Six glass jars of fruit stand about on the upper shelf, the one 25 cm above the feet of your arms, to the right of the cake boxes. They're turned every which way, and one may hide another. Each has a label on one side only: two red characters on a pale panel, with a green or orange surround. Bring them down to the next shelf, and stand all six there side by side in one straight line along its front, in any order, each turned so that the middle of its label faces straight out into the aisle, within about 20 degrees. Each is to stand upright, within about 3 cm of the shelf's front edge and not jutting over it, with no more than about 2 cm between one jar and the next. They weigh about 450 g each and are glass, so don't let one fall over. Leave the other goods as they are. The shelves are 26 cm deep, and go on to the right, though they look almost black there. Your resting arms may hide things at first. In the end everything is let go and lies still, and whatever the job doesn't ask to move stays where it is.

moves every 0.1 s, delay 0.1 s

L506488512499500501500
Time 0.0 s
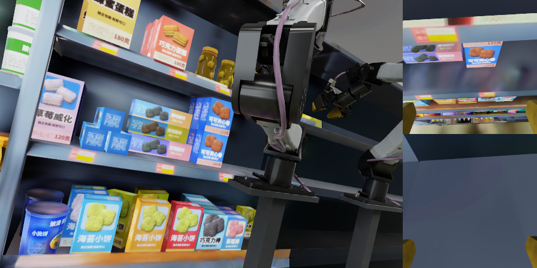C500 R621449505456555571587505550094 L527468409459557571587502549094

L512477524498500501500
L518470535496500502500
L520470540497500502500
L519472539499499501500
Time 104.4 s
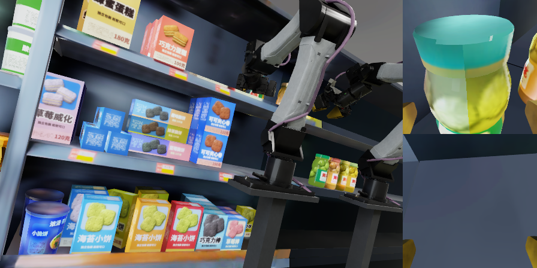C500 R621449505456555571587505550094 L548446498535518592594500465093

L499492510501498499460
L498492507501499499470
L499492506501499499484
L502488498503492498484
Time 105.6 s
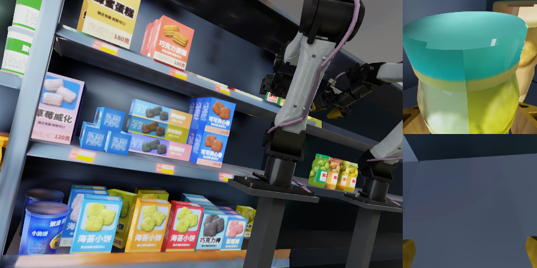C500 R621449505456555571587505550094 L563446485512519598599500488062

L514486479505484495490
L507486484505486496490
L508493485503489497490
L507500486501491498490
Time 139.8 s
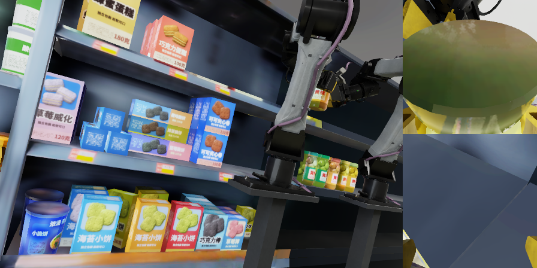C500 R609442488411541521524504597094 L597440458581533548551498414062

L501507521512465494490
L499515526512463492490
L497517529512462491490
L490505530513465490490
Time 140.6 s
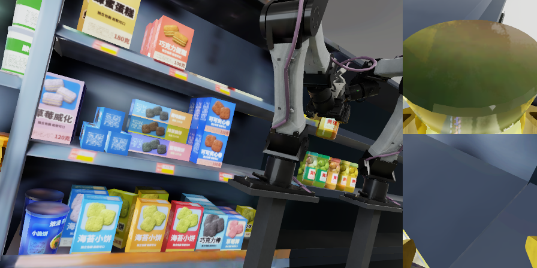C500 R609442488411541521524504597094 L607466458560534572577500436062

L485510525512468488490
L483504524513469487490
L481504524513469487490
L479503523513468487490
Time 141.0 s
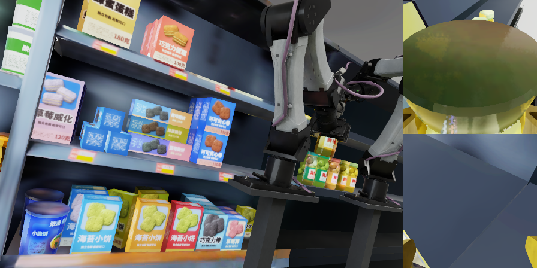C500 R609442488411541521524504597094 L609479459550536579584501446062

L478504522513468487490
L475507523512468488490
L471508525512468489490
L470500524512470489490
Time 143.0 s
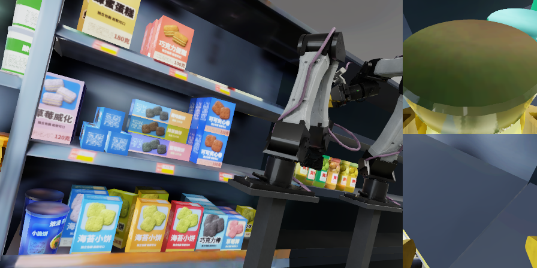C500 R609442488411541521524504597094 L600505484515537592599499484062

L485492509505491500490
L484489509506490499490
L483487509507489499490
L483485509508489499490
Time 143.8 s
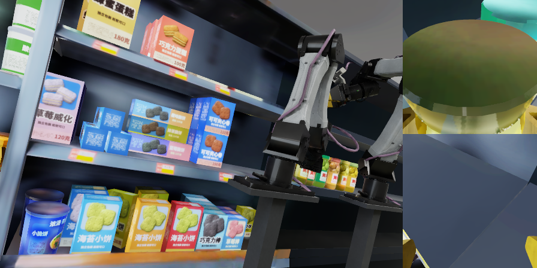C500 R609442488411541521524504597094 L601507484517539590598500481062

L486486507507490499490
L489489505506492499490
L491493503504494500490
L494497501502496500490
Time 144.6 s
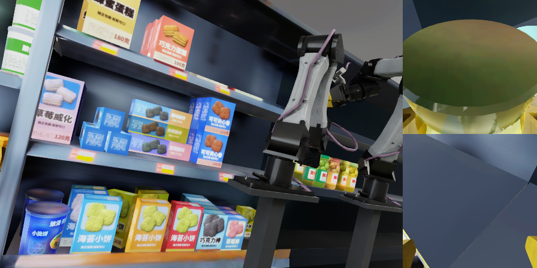C500 R609442488411541521524504597094 L597502487509532594600499491062

L500504498
L500504498
L500504498
L500503498
L500503498
L500503498
L500503498
L501502499
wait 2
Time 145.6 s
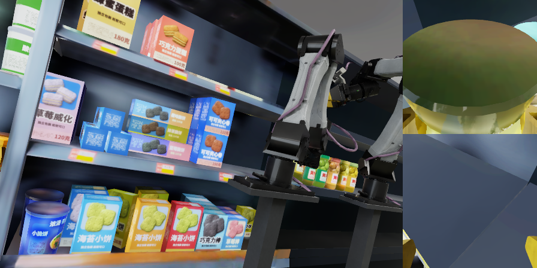C500 R609442488411541521524504597094 L597503486509532594600500491062

hold
L501505499
L500509498
L499514498
L499516498500500500490
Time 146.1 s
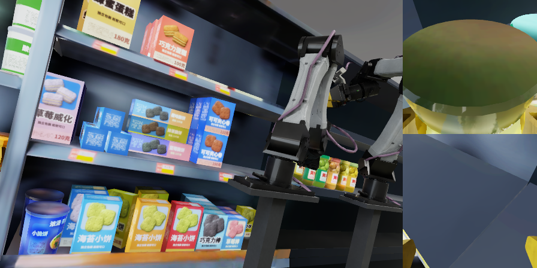C500 R609442488411541521524504597094 L596506486508535593600501491062

L498518496497501502490
L496524492493501505490
L493531488489501507514
L491538485486502509513
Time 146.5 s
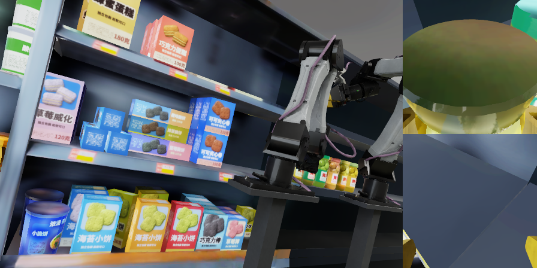C500 R609442488411541521524504597094 L596507486509533594600500491063

L492537485487501509510
L492535486487501509500
L491530481488500508500
L491526474489500508500
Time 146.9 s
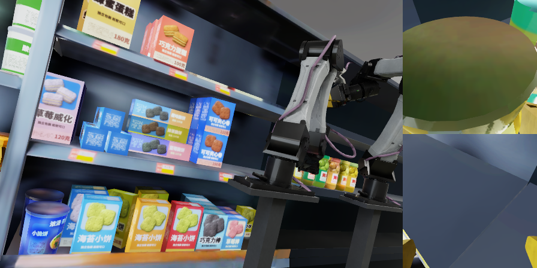C500 R609442488411541521524504597094 L596508485509534593600501490074

L489523467490500508500
L488518464491499508500
L490511462494500506521
L491508461496500506521
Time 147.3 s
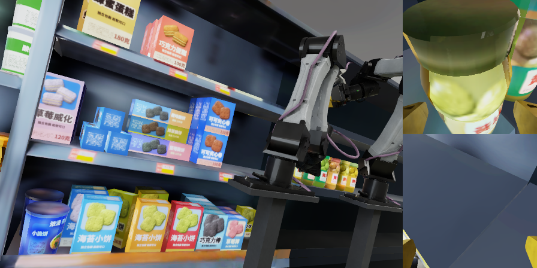C500 R609442488411541521524504597094 L595509478510536593599502489078

L494503464498503505512
L498497470501504504500
L502489481505507501500
L506485488507509500500
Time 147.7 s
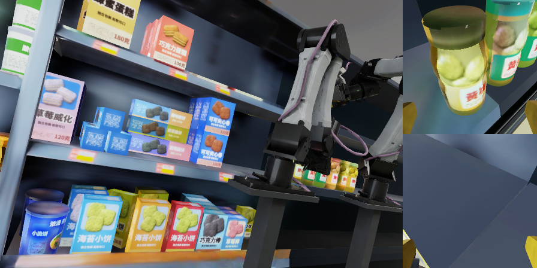C500 R609442488411541521524504597094 L596504469515532594599500485093

L509483498507509500500
L513480503507510499500
L510490503504508501500
L506500501501506503500
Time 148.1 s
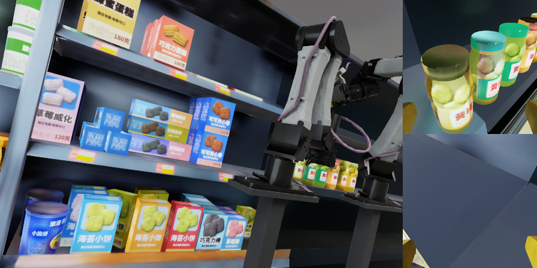C500 R609442488411541521524504597094 L599495469523519595597496478093

L504508499498504505500
L502514498496503506500
L501517498495502507500
L500517498494502507500
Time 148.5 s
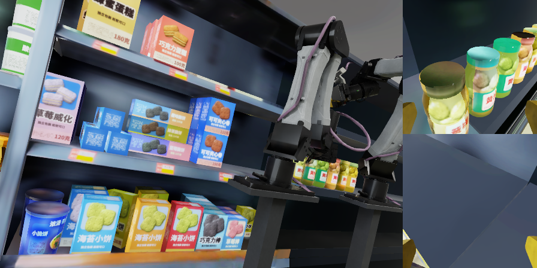C500 R609442488411541521524504597094 L600492470525515596597495475093

L500517498494501507500
L499516498494501506500
L499512498496500504500
L499507499498500502500
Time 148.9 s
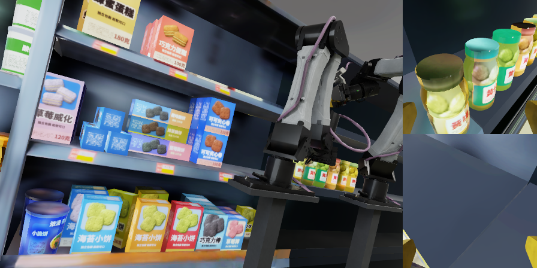C500 R609442488411541521524504597094 L601495470526519595596498474093

L499504500
L500502500
hold
hold
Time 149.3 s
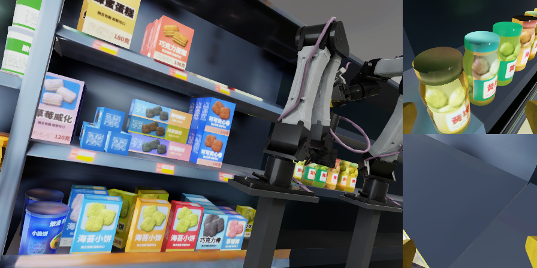C500 R609442488411541521524504597094 L600496470526521594596499474093

hold
hold
hold
hold
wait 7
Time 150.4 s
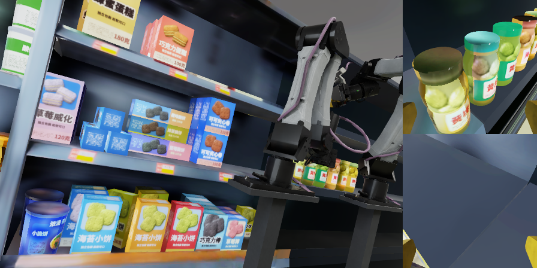C500 R609442488411541521524504597094 L600496470526521594596499474093

done
